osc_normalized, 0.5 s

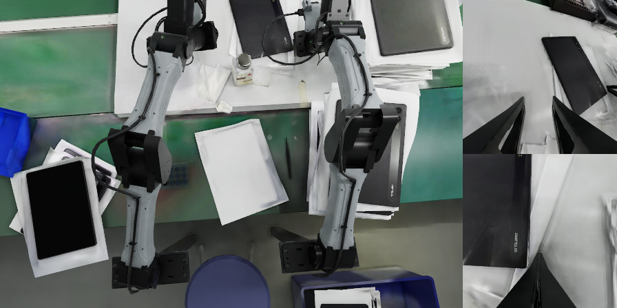R 616 -247 45, 50 16 -85, 16 -98 -9, 0. L 641 25 90, 61 -37 -70, -20 -93 31, 42. Camera 145 1 766, 20 -2 -98, -8 -100 0

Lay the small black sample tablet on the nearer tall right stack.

[0.000, 0.145, 0.000, 0.059, 0.021, -0.041, 1.00, 0.000, 0.000, 0.000, 0.000, 0.000, 0.000, 0.14]
